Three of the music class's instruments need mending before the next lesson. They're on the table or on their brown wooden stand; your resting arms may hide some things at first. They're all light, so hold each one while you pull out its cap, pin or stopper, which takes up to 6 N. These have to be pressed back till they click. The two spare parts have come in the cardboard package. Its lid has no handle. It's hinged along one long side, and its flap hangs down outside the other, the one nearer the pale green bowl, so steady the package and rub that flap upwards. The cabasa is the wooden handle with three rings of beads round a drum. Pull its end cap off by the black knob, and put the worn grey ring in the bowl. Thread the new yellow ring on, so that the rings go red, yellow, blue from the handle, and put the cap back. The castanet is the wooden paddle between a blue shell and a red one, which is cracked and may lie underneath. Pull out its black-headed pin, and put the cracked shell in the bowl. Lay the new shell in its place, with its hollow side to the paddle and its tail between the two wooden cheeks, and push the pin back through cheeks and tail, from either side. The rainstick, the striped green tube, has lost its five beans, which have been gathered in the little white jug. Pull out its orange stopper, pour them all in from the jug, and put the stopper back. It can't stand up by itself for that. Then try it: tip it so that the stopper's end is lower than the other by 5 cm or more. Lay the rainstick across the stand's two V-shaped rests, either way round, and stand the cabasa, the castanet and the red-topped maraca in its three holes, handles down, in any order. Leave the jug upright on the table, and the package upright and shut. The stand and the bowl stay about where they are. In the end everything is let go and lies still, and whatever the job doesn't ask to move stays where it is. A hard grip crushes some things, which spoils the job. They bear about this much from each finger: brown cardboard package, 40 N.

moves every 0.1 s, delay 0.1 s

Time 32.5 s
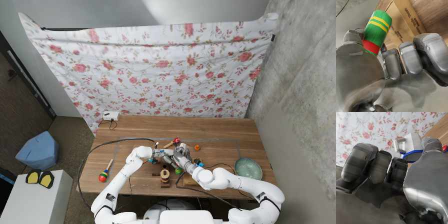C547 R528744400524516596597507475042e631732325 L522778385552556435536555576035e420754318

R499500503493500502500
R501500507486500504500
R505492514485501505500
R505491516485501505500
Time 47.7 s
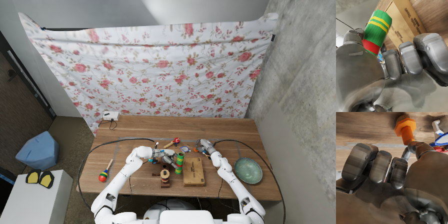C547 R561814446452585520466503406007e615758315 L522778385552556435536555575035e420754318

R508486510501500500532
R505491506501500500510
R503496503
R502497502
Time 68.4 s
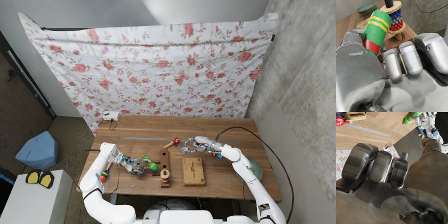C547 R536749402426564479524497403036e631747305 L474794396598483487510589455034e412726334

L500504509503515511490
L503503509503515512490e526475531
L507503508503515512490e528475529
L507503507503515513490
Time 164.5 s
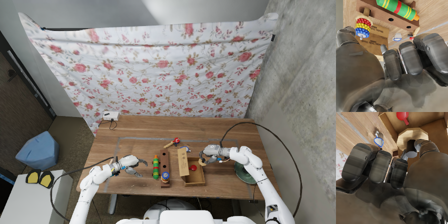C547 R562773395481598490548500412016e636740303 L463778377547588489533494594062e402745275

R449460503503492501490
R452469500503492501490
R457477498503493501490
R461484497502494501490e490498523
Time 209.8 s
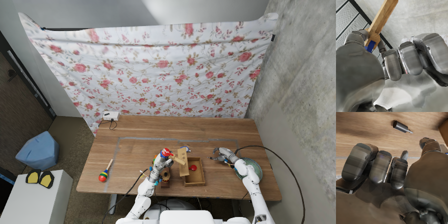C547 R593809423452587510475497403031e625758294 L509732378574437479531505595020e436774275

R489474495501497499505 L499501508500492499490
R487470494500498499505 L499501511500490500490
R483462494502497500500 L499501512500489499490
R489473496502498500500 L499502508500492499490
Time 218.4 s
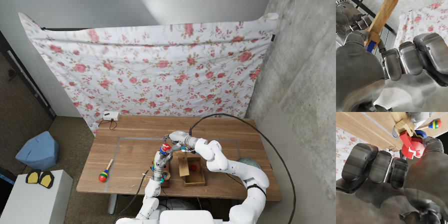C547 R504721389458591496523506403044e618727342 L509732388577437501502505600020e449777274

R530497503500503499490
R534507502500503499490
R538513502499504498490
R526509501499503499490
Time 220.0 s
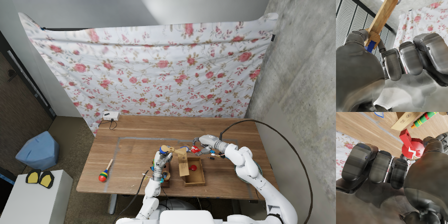C547 R548733391465593500510504401044e638734305 L509733388577436502502505600020e449777274

R525513500498503499490
R529514499499503499490
R535517501499504499490
R523513500
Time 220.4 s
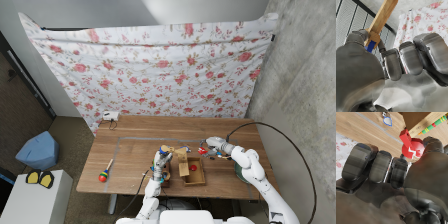C547 R559738391467594501507503400044e639737296 L509733388577436502502505600020e449777274

R523513500499503500490
R528515500499503499490
R534519500499504499490e499505477
R523513500e501500483
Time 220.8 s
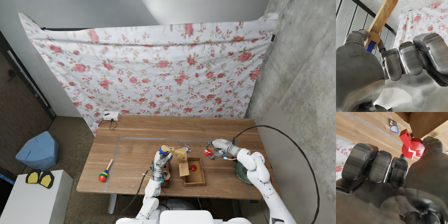C547 R569744392468595502503503400044e638741289 L509733388577436502502505600020e449777274

R524514500499502499490
R528516500499502499490
R534520500499504499490
R523514500499503499490
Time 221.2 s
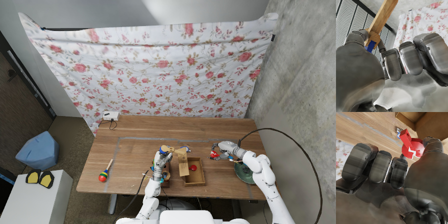C547 R580750392470595502500502400044e638743283 L509733388577436502502505600020e449777274

R522514500499503499490
R527516500
R533520500499503499490
R523514501499503500490e501498490
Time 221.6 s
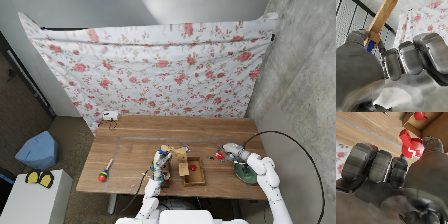C547 R589756392472596502497501400044e637745278 L509733388577436502502505600020e449777274

R522513501500503500490e501498490
R527518500500502499490
R532522500499503499490
R522514500499503499490
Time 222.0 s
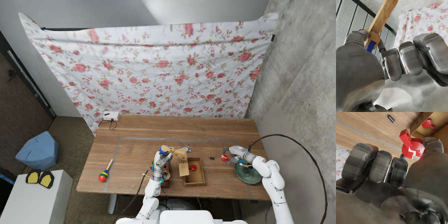C547 R599763392473596502494501400044e636745275 L509733388577436502502505600020e449777274

R521514501500503499490
R525517501500502499490
R531523500499503499490
R522514501
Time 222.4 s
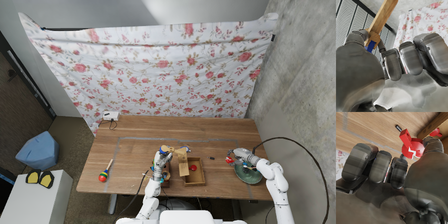C547 R609770393475597503491500400044e636746273 L509733388577436502502505600020e449777274

R521515500500503500490
R525518501500503499490
R531523500499504499490
R520515501
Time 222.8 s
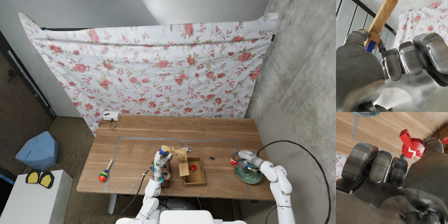C547 R618777393477597503487500401044e635746272 L509733388577436502502505600020e449777274

R519516500
R523519501500502499490
R531523501499504499490
R519514502
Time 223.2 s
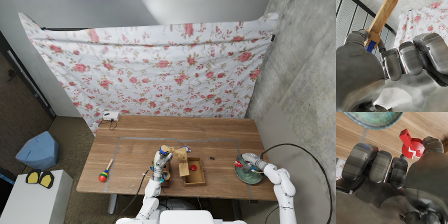C547 R628785393478598503484499401044e635746272 L509733388577436502502505600020e449777274

R520514502500502499490
R524517503
R529522502500503499490
R520514502
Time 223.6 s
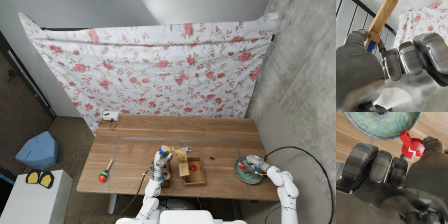C547 R637793393479598503482499402044e635746274 L509733388577436502502505600020e449777274

R519514502500502499490
R524517503500502498490
R529523502499503499490
R519514502
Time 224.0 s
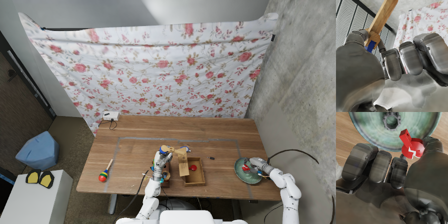C547 R646800393481598503479499402044e636746276 L509733388577436502502505600020e449777274

R517515503500502499490
R518519504
R519522502
R516517502500502500490
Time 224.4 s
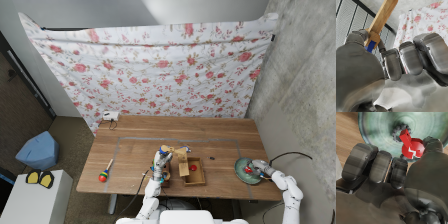C547 R653809393482598503477499403044e636746281 L509733388577436502502505600020e449777274

R509513504
R502512503
R499511503
R499509502
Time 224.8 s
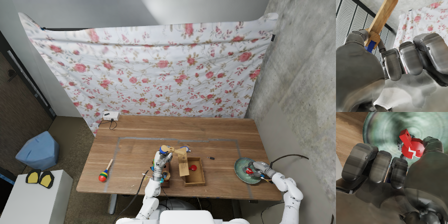C547 R656815393483598503475499403044e636746284 L508733388577436502502505600020e449777274

R500507502
R500506502
R500506503
R499503503
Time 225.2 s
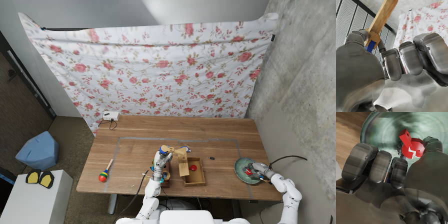C547 R656819393483598503475498403044e635747286 L508733388577436502502505600020e449777274

R499502502
R499502502
R499502502501500500520
R499500502501500500520
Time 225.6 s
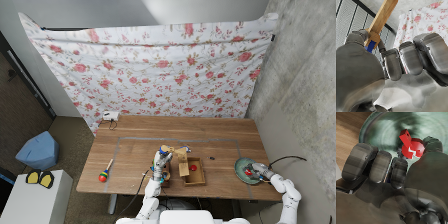C547 R656820393483598503475499403044e635747286 L508733388577436502502505600020e449777274

R499499502501500500518
R499498502
hold
hold
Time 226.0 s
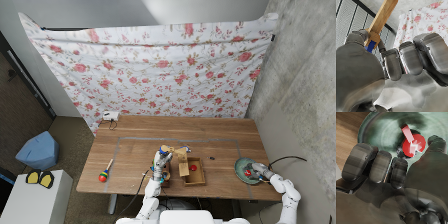C547 R656820394483598504475499403058e635748286 L508733388577436502502505600020e449777274

hold
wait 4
R500487500
R500474500
R498467501
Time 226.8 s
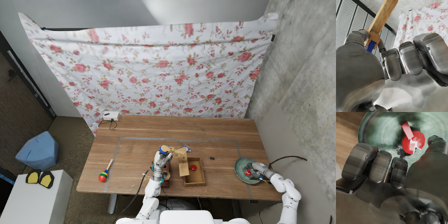C547 R656817394482598504475499403058e635747285 L508733388577436502502505600020e449777274

R496468500500499498500
R482479501499498497500
R470488503499497496500
R464494502500496496500
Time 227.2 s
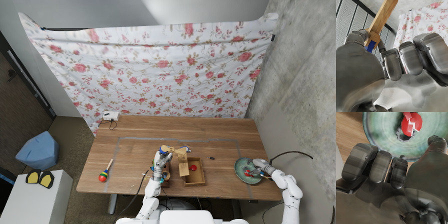C547 R652806395485599503476499403058e636746280 L508733388577436502502505600020e449777274

R465495502500496496500
R464495503499497496500
R461494504499497496500
R473497501500497498500
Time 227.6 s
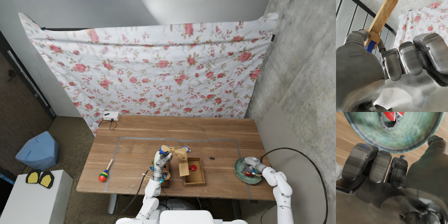C547 R638804397490600502479500402058e634749276 L508733388577436502502505600020e449777274

R474498501500497498500
R470498502499497497500
R459495504499496496500e499501499
R474498503500497498500
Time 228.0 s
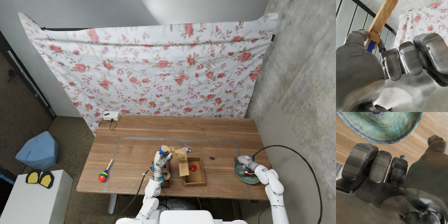C547 R627802398494600501482500402058e633750274 L508733388577436502502505600020e449777274

R474499502500497497500
R470499503499497496500
R458496504499496496500
R473497503500497498500
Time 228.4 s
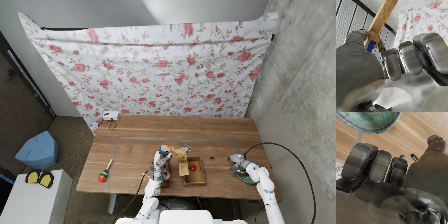C547 R616801399499600500485500401058e632751275 L508733388577436502502505600020e449777274

R473497504501497498500
R469498505500497497500
R458497505500496497500
R473497504500497498500
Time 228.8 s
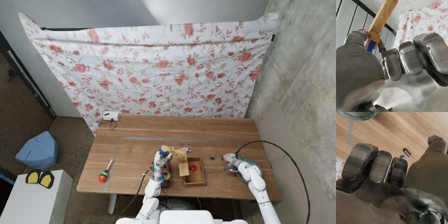C547 R605801400503600500488500401058e631753277 L508733388577436502502505600020e449777274

R473499504500497498500
R469500505500498496500
R459500505500496496500
R472499504500497498500e499501514
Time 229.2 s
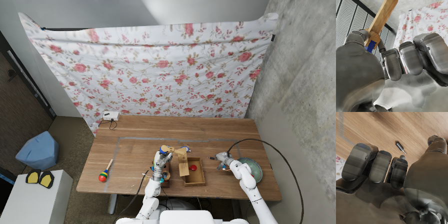C547 R594801401507600500491500400058e630754282 L508733388577436502502505600020e449777274

R473500504500497498500e498501515
R470502505500497496500
R459503505499495496500
R472501504500497498500
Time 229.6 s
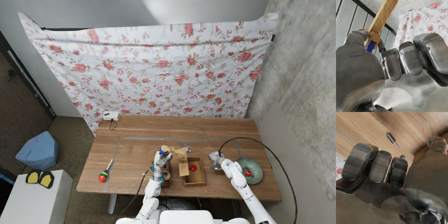C547 R583802402512599499494500400058e628756288 L508733388577436502502505600020e449777274

R473502505501497499500
R470506505500498497500
R463509504499497497500
R472504504500497498500
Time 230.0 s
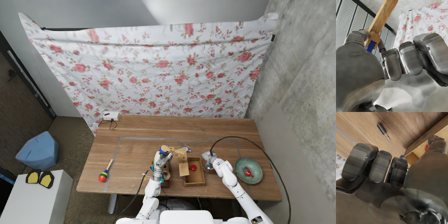C547 R572804404516599499497500400059e624759294 L508733388577436502502505600020e449777274

R479504504
R482505504500498498500
R481507502
R485505502
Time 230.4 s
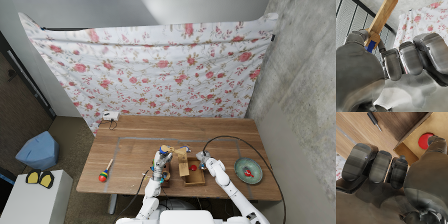C547 R563806405518598500500500400059e619762299 L508733388577436502502505600020e449777274

R489504502499499499500e498499510
R491503502e499498510
R493502502
R494503502500499498500
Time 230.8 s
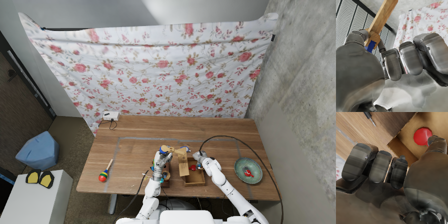C547 R559807405519598499501499400059e617763302 L508733388577436502502505600020e449777274

R493503501
R492503501
R495502501
R498501501
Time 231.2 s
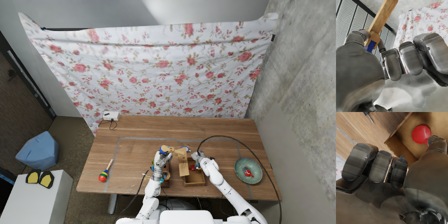C547 R556808405520598499502499400059e616763303 L508733388577436502502505600020e449777274

hold
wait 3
R501513501
R501525501
R501531499
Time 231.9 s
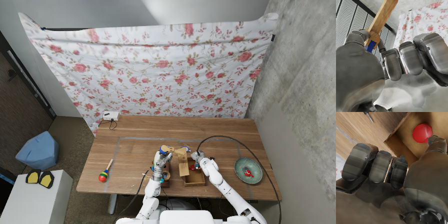C547 R556810407520598500502500400059e615764303 L508733388577436502502505600020e449777274

R500528497
R500520498
R500516498
R500514498
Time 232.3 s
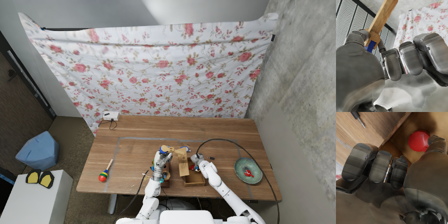C547 R556819407520598500502499400059e614765301 L508733388577436502502505600020e449777274

R500513498
R499511498
R499508499
R499507499
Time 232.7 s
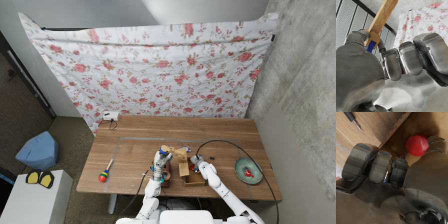C547 R557823407520598499502499400059e614766301 L508733388577436502502505600020e449777274

R499508499
R499508498
R499507498
R500505499
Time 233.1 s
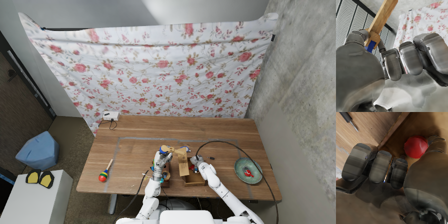C547 R556826407520598499502499400059e613766300 L508733388577436502502505600020e449777274

R500503499500500500460
R500502498500500500460
R499502498500500500460
R499502498500500500460
